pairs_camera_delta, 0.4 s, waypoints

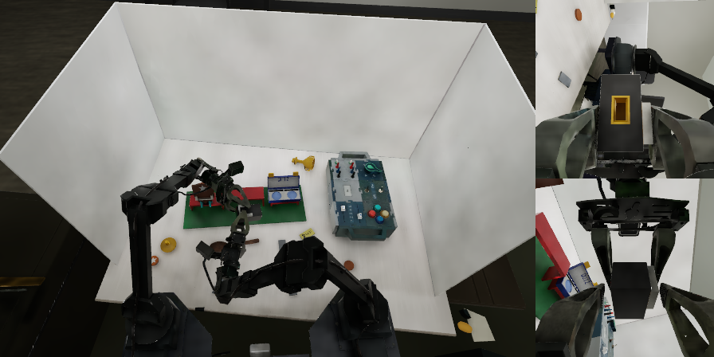R -80 124 931, 15 -86 50, 18 -47 -86, 64. L -69 96 946, 76 62 -20, 16 -47 -86, 51. Camera 1059, 1 -57 -82

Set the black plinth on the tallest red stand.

R: position x=-6 y=+38 z=-23 rotation rx=+0.0 ry=+0.4 rz=-0.1 grip=+1 | L: position x=+0 y=+0 z=+0 rotation rx=-0.1 ry=-0.1 rz=+0.1 grip=-42
